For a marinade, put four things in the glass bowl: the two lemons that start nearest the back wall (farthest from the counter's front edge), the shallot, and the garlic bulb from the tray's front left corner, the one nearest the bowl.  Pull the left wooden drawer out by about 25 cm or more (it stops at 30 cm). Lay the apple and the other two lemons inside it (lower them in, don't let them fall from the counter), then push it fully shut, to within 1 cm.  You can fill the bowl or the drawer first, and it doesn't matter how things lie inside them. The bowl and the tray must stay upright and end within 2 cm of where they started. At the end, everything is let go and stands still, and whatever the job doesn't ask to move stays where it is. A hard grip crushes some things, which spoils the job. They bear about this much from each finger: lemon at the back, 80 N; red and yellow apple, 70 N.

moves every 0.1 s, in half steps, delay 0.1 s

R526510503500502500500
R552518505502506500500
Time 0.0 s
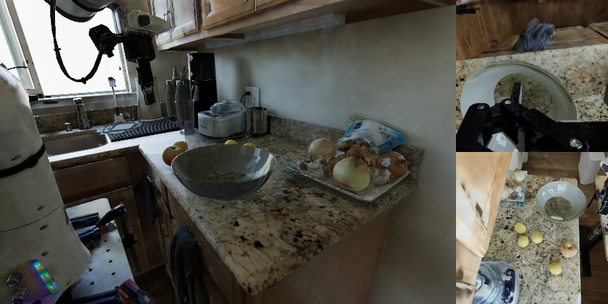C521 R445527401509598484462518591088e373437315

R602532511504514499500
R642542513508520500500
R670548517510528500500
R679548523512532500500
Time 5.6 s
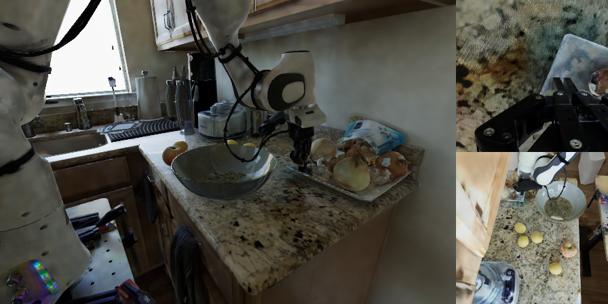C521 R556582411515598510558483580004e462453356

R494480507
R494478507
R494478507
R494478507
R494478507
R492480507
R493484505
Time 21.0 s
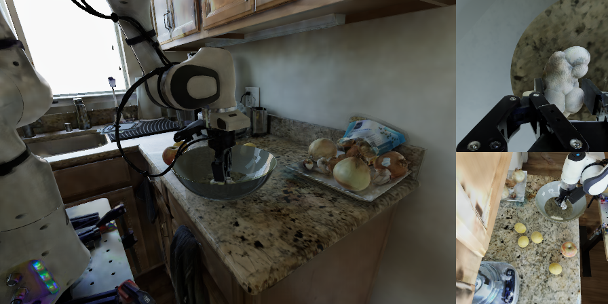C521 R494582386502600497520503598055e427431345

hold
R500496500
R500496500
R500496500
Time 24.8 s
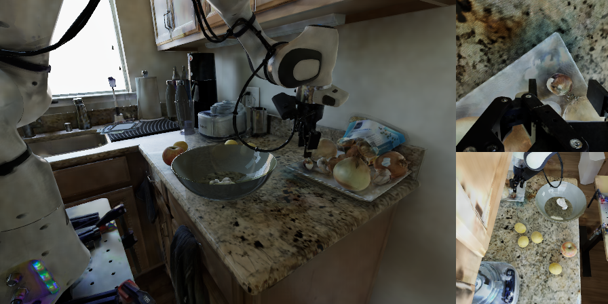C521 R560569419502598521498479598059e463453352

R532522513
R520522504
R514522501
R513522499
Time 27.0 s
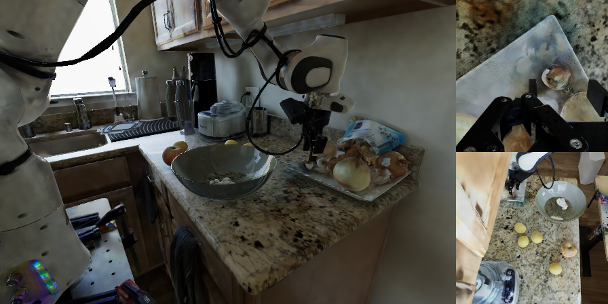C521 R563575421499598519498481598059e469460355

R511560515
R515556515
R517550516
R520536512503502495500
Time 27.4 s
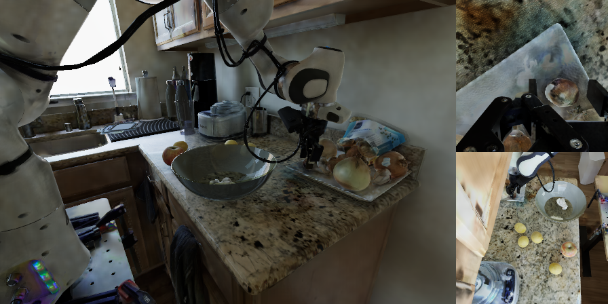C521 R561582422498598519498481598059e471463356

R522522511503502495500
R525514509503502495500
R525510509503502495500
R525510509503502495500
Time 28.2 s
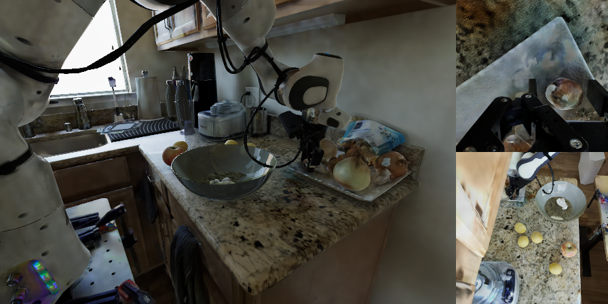C521 R564585423500598520499480598059e472465356

R504502503
hold
hold
hold
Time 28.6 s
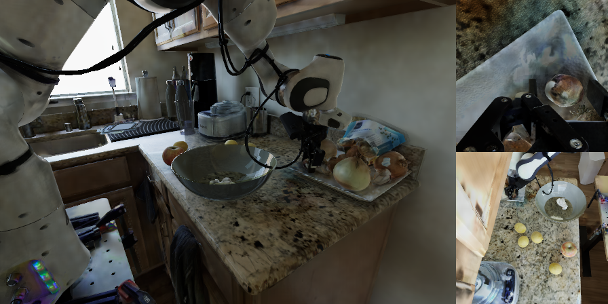C521 R564585423500598520499480598059e473466357

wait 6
R498502502500500500460
R498502502500500500460
R496498499500500502460
R495500497500500502460
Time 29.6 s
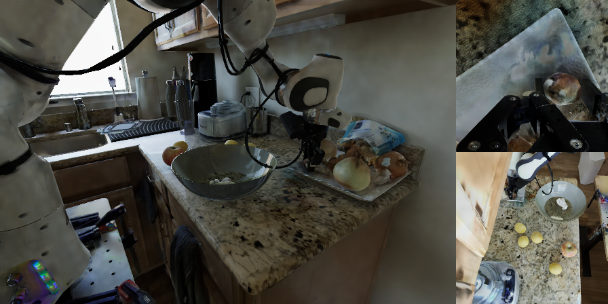C521 R565584424501598521498479598037e473466357

R493500496500500502463
R493500496500500502465
R493500496500500502465
R493500496500500502465
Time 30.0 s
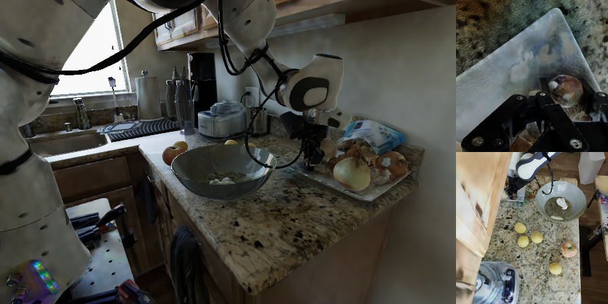C521 R565584424501598521499479598036e472465356

R493500496
R493500496
R493500496
R493500496
R493484492
R494468491
R493444484
R494418480
R493410476
R493412476
R490434480
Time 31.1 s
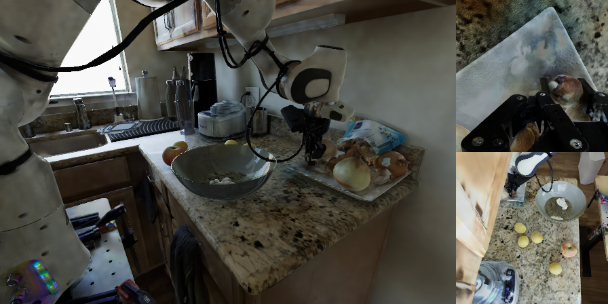C521 R565577422501598521499479598036e471463356

R489458483
R490474488
R490480490
R494480491
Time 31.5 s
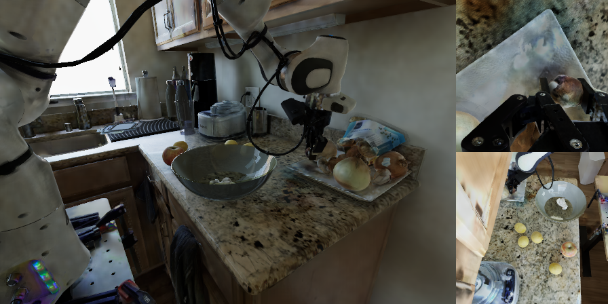C521 R565574421501598521499479598036e469460355

R496476491
R496476491
R495482495
R494490499
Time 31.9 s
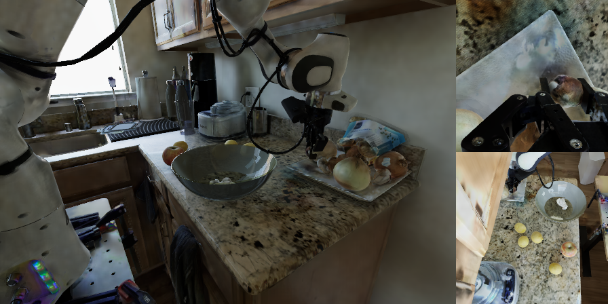C521 R565571420500598520500480598036e469459354

R496498501
R497502504
R500504502
R502504502
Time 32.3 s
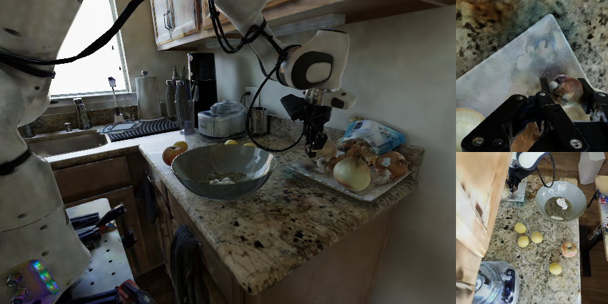C521 R564571420500598520499480598036e468458354

R504502501
R506502501
R505502503
R504502503
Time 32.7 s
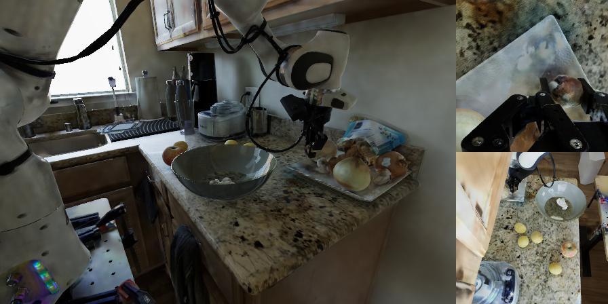C521 R563571420500598521498479598036e467457353

R504502503
R504502503
R487496495501498494490
R469492490500496490490
R430474471500492480490
R396456452500488471490
R363424433492484472490
R342400416485482474490
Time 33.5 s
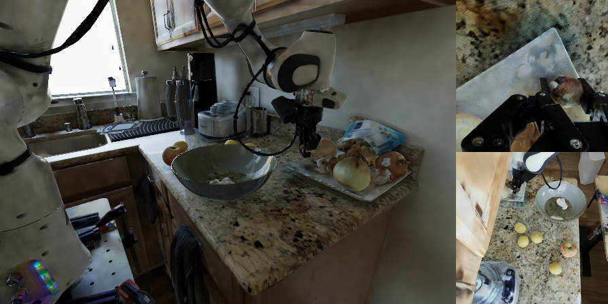C521 R557570419507597522492479597036e461451352

R329388407475482481490
R328388405469482483490
R324434404461480490490
R319478405457480499490
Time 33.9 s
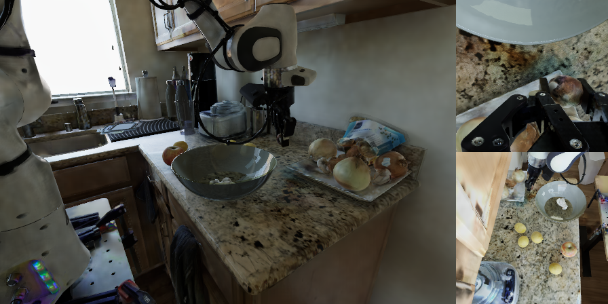C521 R532555407512599511478492597036e438435347

R341546418460482504490
R367594432464486507490
R408618450474490507490
R441622467481494504490
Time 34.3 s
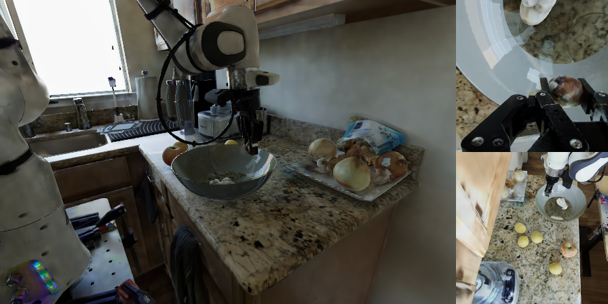C521 R509565396507599492468510594036e427431345

R476604489490496500490
R495588503
R506566511
R512552513
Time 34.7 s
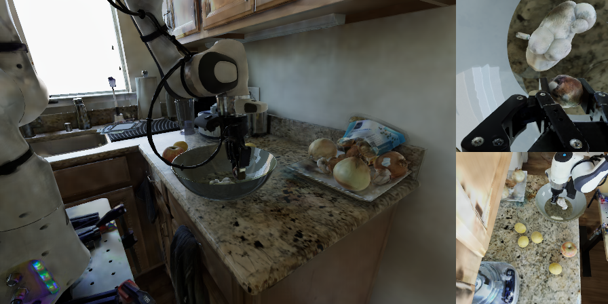C521 R504579393504599487465514593036e433433347

R516530511501502494490
R518514512501502494490
R518504514501502494490
R520500514502502492490
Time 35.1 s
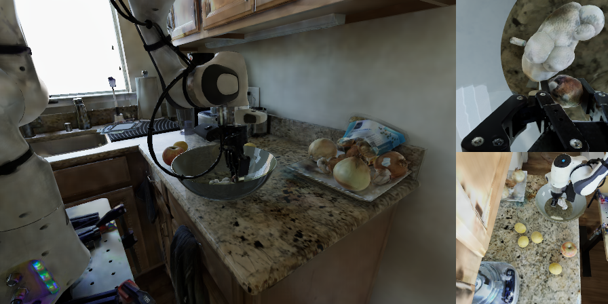C521 R503583392503599487465513593036e437435348

R519498516502502492490
R519498516502502492490
R516500513501502494519
R512502509501502496519
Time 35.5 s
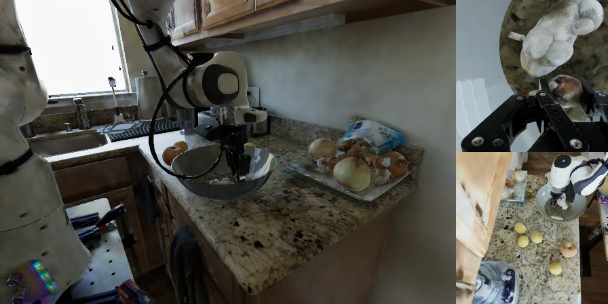C521 R504582393506599487465514593036e437435349

R507504504500502498519
R504504501500502500512
hold
hold
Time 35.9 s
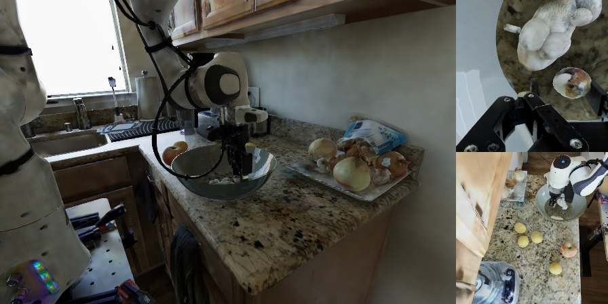C521 R506583394507599488467514593055e438435349

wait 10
R496468507
R497440516502500500500
R497392544504500499500
R496356567507500497500
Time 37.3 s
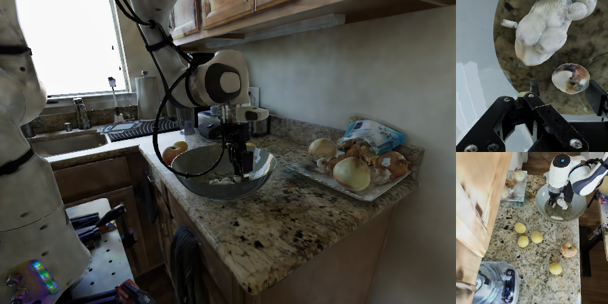C521 R507579397507599489469512594055e435434349

R498344598511500496500
R499348620515500497500
R505392644520500500534
R512432660524500503534
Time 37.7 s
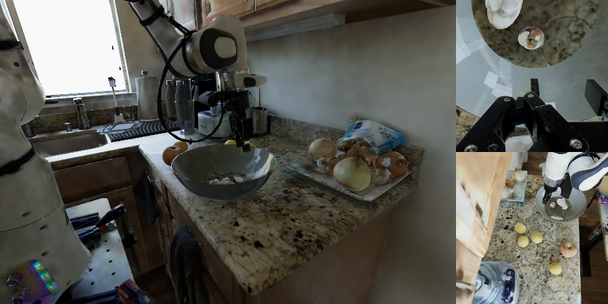C521 R509559412512599496471507595056e427431348

R518490667523502505531
R525532675521506506522
R529568674517506506514
R534590670515506505505
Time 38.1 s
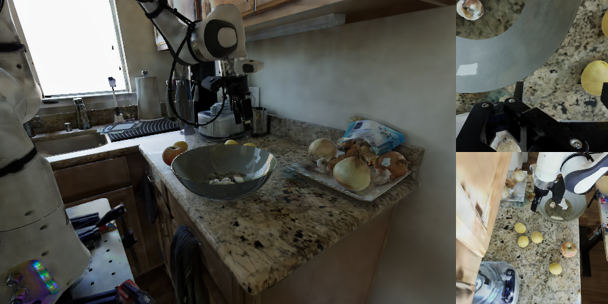C521 R510553435513599507472497596086e431434352

R531588643511504504500
R531580617509504504500
R527552575506504501500
R524526544
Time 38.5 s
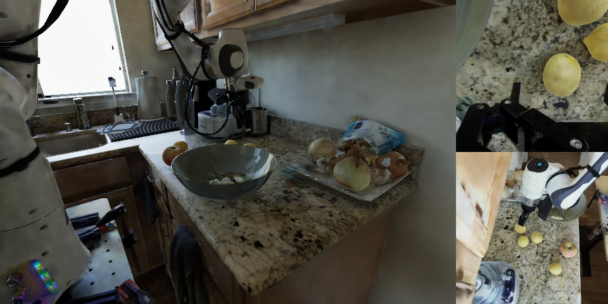C521 R512565454511599512473491596089e445443362

R520508523
R514500511
R511498506
R507502504
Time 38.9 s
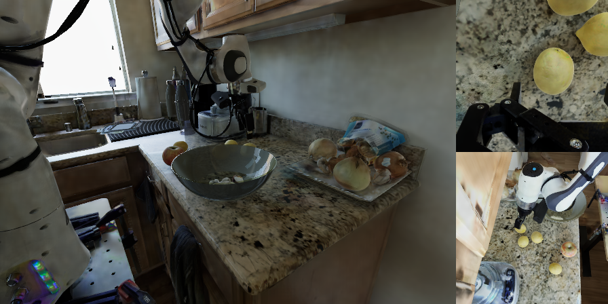C521 R514567458511599513474490596089e448446364

R504502503
R502504502
R502504502
hold
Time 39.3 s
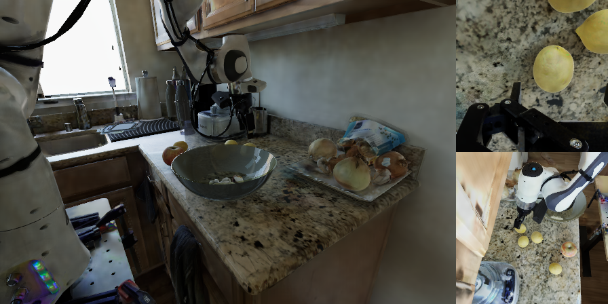C521 R515567458511599513475490596089e448446365

hold
hold
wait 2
R502522500
R504544503
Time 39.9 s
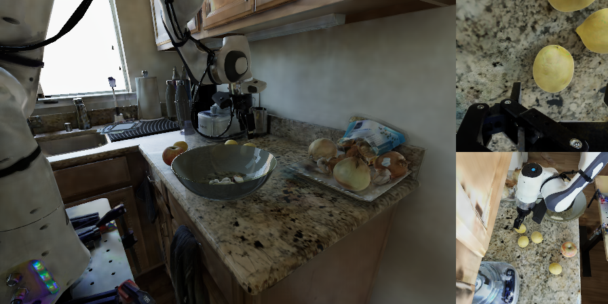C521 R515567458511599513475490596089e449447365

R505568505
R506584509
R508580512
R510570512
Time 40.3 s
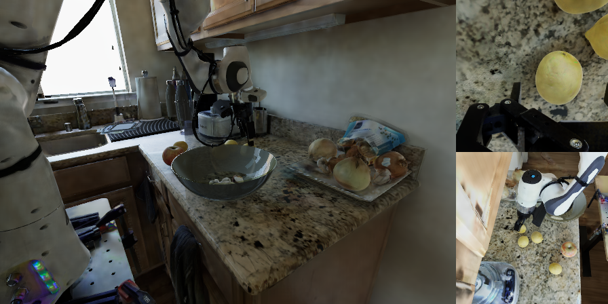C521 R515578459511599513474490596089e452451368

R510552512
R508538510
R507522508
R505508505
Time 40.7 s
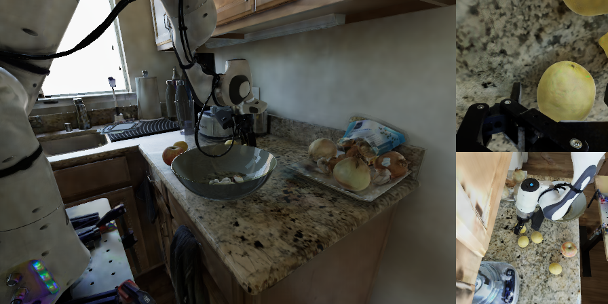C521 R516585460511599513474490596089e455455371

R504500503
R502498502
R502498500500500500460
R500500500500500500460
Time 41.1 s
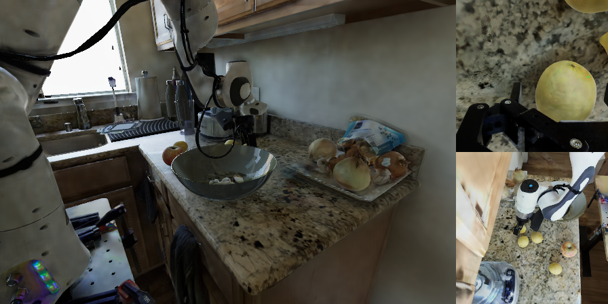C521 R517586460511598513474490596087e456456371

R500500500500500500460
R500500498500500500460
R500500498500500500460
R500500498500500500460
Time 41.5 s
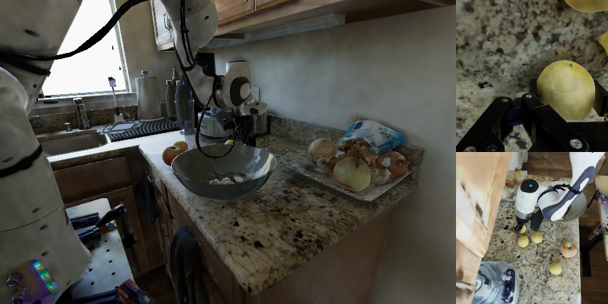C521 R517586460511598513474490596056e456456371

R500502498500500500460
R500502500500500500460
R498484498500500500460
R495468495
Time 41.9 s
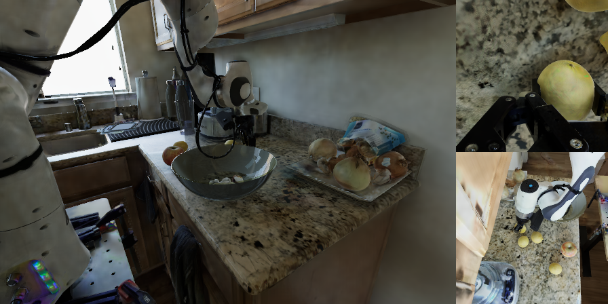C521 R517586460511598513474490596053e455456371

R492440490
R488416487
R485412483
R476418477
R473442474497500505490
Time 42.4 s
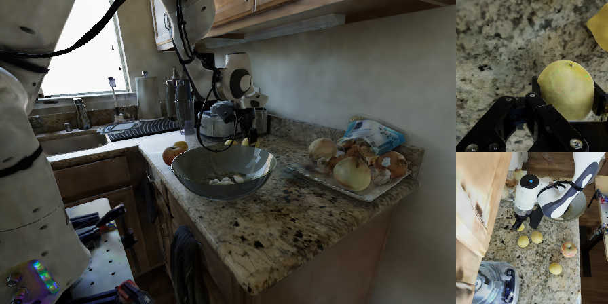C521 R519576462514598515475489596053e453453370

R471464474496498507490
R472480476496498507490
R474488478496498507490
R476488479496496507490
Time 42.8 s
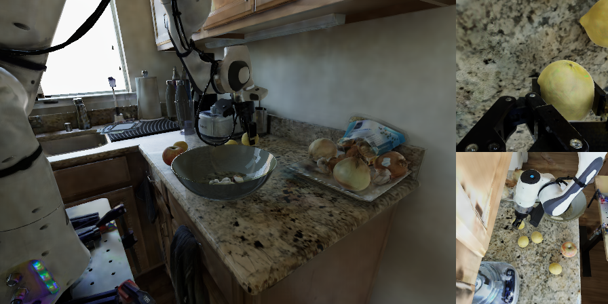C521 R518573461514598514475490596053e451450368

R477486481499496506490
R481484484499496506490
R486486487
R491490492
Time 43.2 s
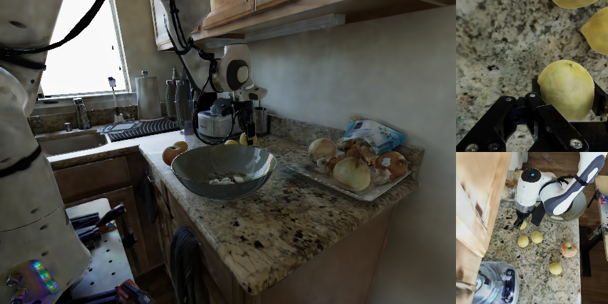C521 R516572459511598514475489596053e451449367

R496496497
hold
R502504502
R504504503
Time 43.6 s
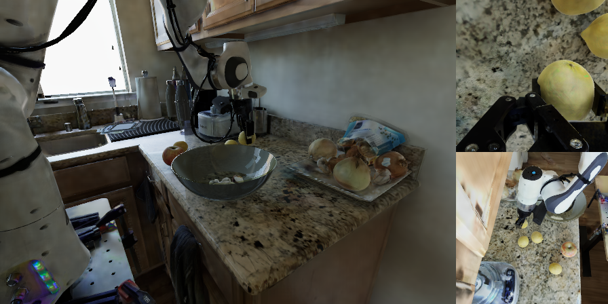C521 R515571458511599513474490596053e450447365

R505504503
R505504505
R503504505
R503504505
R503504505
R503504505
R497480487502488498490
R490458467503478496490
R476420428499456494490
R461386392494440489490
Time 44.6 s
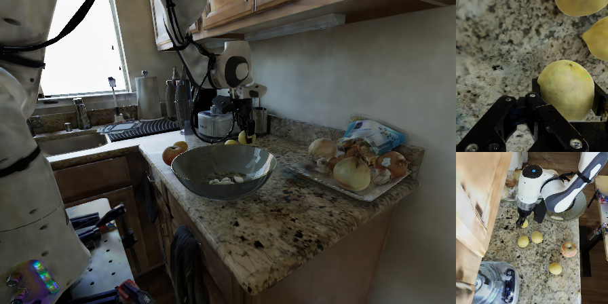C521 R514569456509598515465489593053e447445362

R445378362487430485490
R433384343479426483490
R424422335476424487490
R424456335475422491490
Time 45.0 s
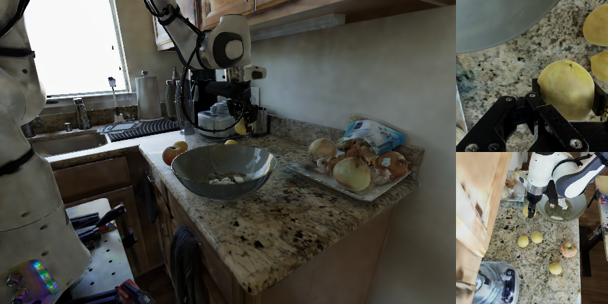C521 R509553439508599514432496574053e435435352

R431502343479422494490
R441532353484424499490
R452560369491428502490
R462576386497430504490
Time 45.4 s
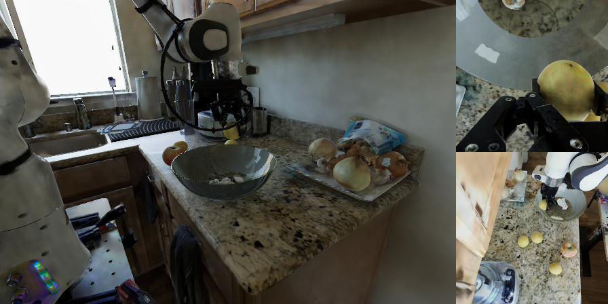C521 R500555421504600508411500545053e422430347

R476590411504438503490
R486600430508444502490
R495594456508460500490
R501588476507472497490
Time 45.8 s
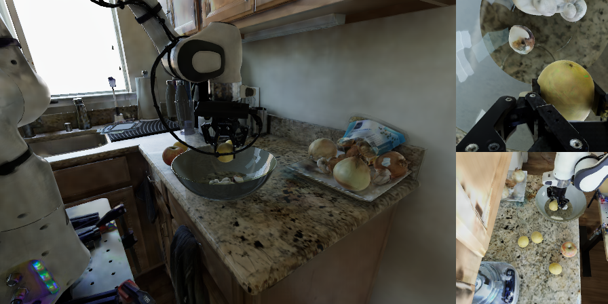C521 R494571406496600509401495512053e424431347

R508570491505484497490
R510554500503490496490
R514532503503494495490
R516516503501496494490
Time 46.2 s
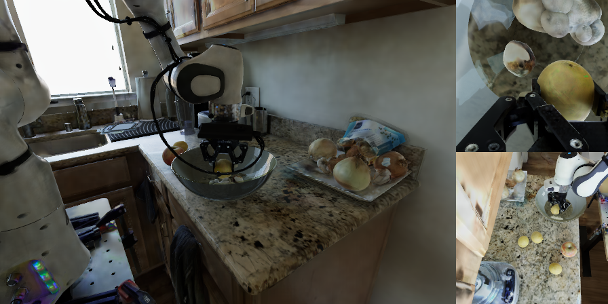C521 R492580405494599510400493506053e431432348

R518504502502498492490
R518498502502498492490
R518496502502498492490
R516498501501498494490
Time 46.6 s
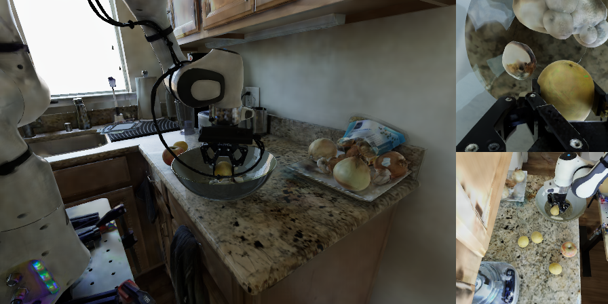C521 R493581405494599510400494505053e433433348

R512498500501500496519
R508500500499500496519
R504500501498500498519
R500502502500500500512
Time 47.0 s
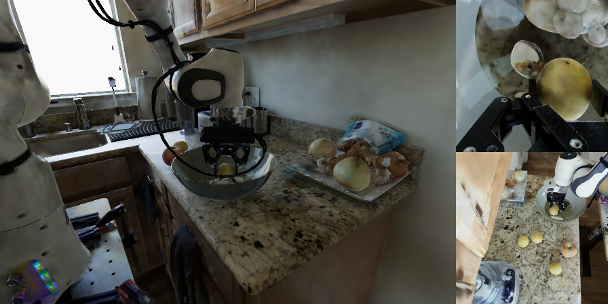C521 R495581405496599511400496504064e433433348

R498502502
hold
hold
hold
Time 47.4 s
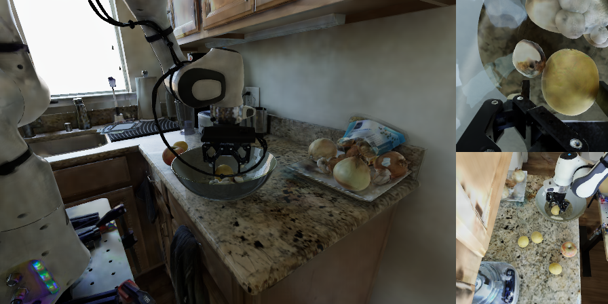C521 R495581405497599510400496504072e433433348

hold
hold
hold
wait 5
R501470506
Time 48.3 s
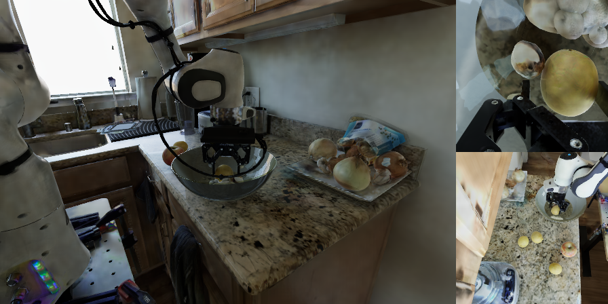C521 R495581405496599511400496504072e433433348

R502440511500500498500
R504396542499498496500
R500362569500494492500
R496356607500492490500
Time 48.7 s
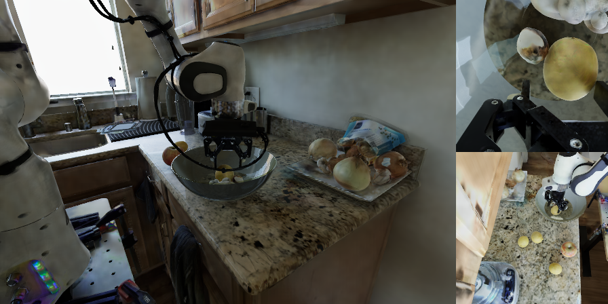C521 R497572410498599512400498505072e429432348

R493366631499490487500
R493410650498488489517
R500450659498488491517
R507502665497488493514
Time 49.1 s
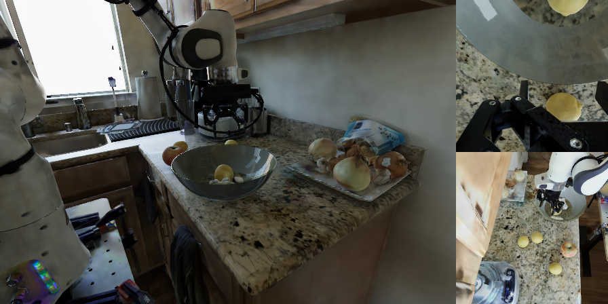C521 R496554433506599515400506499083e425431350

R512542670498488498505
R517570665498490500500
R522582662498490498500
R524574638498494498500
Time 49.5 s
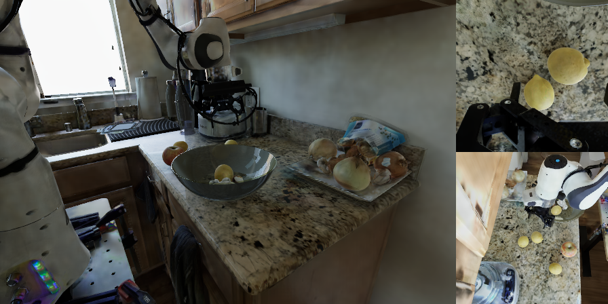C521 R495559457507599515401508493089e436437358

R527562616501496496500
R528540573
R527520538
R525504515
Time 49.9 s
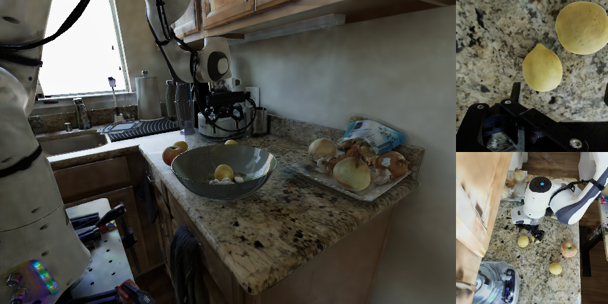C521 R495567471507599515401508492089e445446367

R522496503499498494500
R516494499497498493500
R513496497497498495500
R511498496
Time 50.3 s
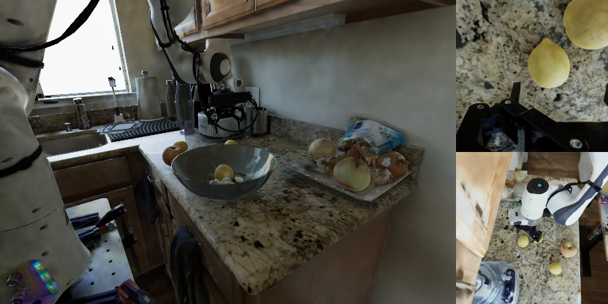C521 R497567472508598516401510491089e446447368

R507500495
R503502496
hold
hold
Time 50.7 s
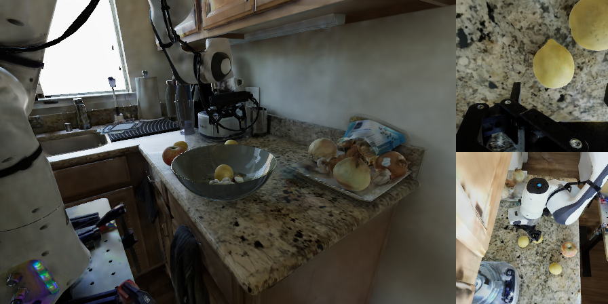C521 R498567472509598515401511491089e446447368

hold
hold
hold
hold
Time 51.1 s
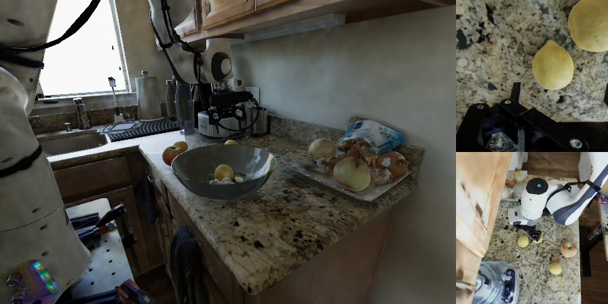C521 R498567471509599515401510491089e446447368

hold
R504522501
R506544499
R509568504
